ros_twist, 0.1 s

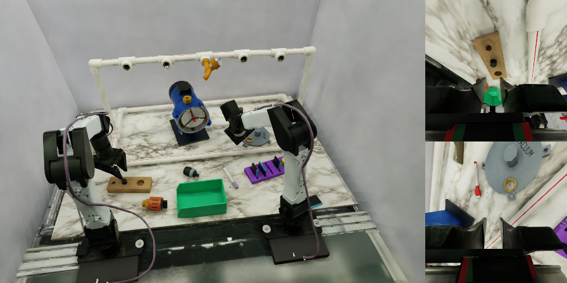R 421 -183 75, 63 -26 -73, -72 -56 -42, 29. L 265 287 94, 1 -1 -100, 93 -36 1, 33. Camera -425 22 886, 71 -9 -70, -12 -99 0

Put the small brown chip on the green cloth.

right_twist: {linear: {x: -0.037, y: 0.081, z: 0.001}, angular: {x: -0.42, y: -0.35, z: 0.40}}
right_gripper: {position: 0.028}
left_twist: {linear: {x: 0.000, y: 0.000, z: 0.000}, angular: {x: 0.00, y: 0.00, z: 0.00}}
left_gripper: {position: 0.034}
